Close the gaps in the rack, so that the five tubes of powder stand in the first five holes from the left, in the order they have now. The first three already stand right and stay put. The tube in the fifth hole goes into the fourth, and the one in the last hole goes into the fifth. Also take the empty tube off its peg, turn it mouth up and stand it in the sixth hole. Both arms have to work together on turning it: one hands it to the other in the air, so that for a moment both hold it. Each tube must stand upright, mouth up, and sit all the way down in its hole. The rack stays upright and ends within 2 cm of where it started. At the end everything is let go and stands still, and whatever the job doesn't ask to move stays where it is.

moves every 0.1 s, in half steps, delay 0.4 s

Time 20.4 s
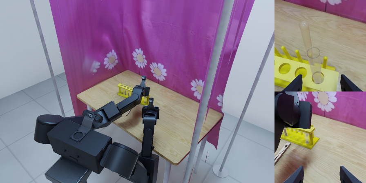C534 R523696494513521597599500487044e519751404 L516706555529550582594499467047e437710491

L507486519e505464513
L500480522506498504500
L497486515
L495492512
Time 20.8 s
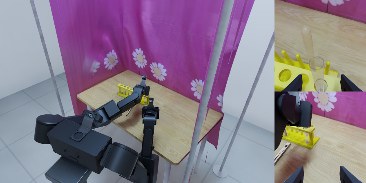C534 R523696494513521597599500487044e519751404 L516707558529551581594499467047e438708492

L497488508
L496488509
L497488508
L497488508
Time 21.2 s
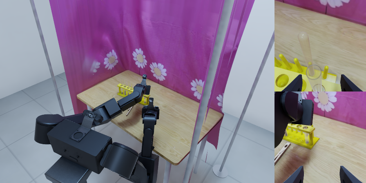C534 R523696494513521597599500487044e519751404 L517706560529551581594499467047e438705493

L497488508
L497488508
L497488508
L498490505
L499494503
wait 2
L499500503500500500460
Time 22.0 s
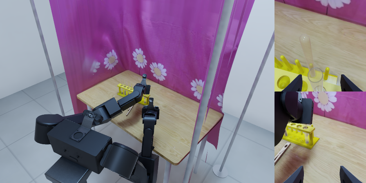C534 R523696494513521597599500487044e519751404 L517705561528550582595499468047e438704494

L499500503500500500460
L498498501500498500474
L498498501500500500494
L502496499500500500494
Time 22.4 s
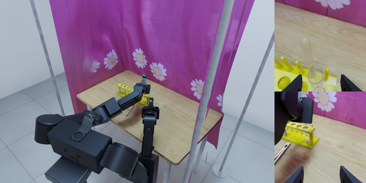C534 R523696494513521597599500487044e519751404 L517705561528550582595499468040e438704494

L500496500500500500494
L502480499
L500462500
L501430502
